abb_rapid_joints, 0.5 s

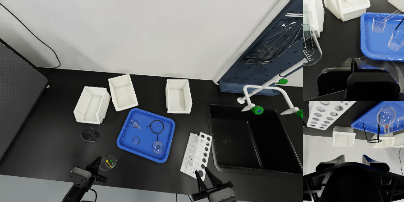R joints 14 40 -28 16 20 -16, 237 -230 219, 86 29 -42, -32 95 0, 39. L joints -10 52 -9 2 -5 -4, 249 263 113, 87 -18 -46, -19 -98 2, 2. Camera 280 -5 776, 45 2 -89, 7 -100 1
T_ROB_R: MoveAbsJ [13.8,40.5,-27.5,16.1,20.4,-16.5], vmax, fine, tool0;
T_ROB_R: g_MoveTo 39.1;
T_ROB_L: MoveAbsJ [-10.2,52.5,-8.9,2.1,-5.0,-3.9], vmax, fine, tool0;
T_ROB_L: g_MoveTo 2.4;

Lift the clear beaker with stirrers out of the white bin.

T_ROB_R: g_MoveTo 39.4;
T_ROB_L: MoveAbsJ [-10.5,54.3,-7.3,-1.7,-8.4,-0.2], vmax, fine, tool0;
T_ROB_L: g_MoveTo 0.0;
